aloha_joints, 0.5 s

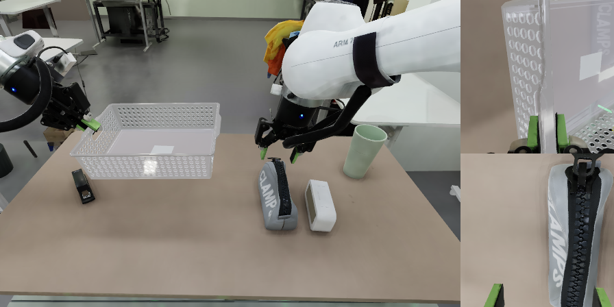R joints 27 -10 3 -129 11 124 26, 429 -124 161, 1 17 -99, 1 -99 -17, 70. L joints -18 -23 24 -134 -35 106 19, 428 310 243, -1 -68 -73, -2 -73 68, 12. Camera -62 3 566, 78 -1 -62, 0 -100 2
[-0.317, -0.406, 0.424, -2.336, -0.609, 1.849, 0.336, 0.15, 0.477, -0.167, 0.044, -2.246, 0.184, 2.158, 0.458, 0.84]

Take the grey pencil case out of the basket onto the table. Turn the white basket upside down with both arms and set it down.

[-0.317, -0.406, 0.424, -2.336, -0.609, 1.849, 0.336, 0.00, 0.545, -0.274, -0.120, -2.358, 0.816, 2.240, -0.022, 0.83]
